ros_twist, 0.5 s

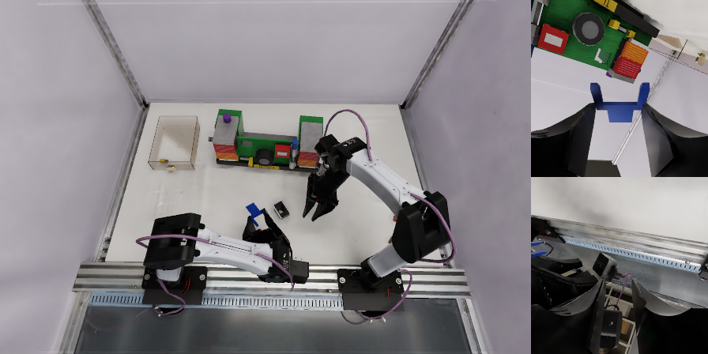R 165 -112 150, -23 40 -89, -20 -91 -35, 29. L 149 43 147, 86 9 -50, -33 84 -42, 49. Camera -173 12 956, 50 1 -87, 2 -100 -1

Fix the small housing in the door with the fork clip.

right_twist: {linear: {x: 0.001, y: 0.013, z: 0.041}, angular: {x: 0.37, y: -0.24, z: 0.56}}
right_gripper: {position: 0.028}
left_twist: {linear: {x: 0.000, y: 0.000, z: 0.000}, angular: {x: 0.00, y: 0.00, z: 0.00}}
left_gripper: {position: 0.007}
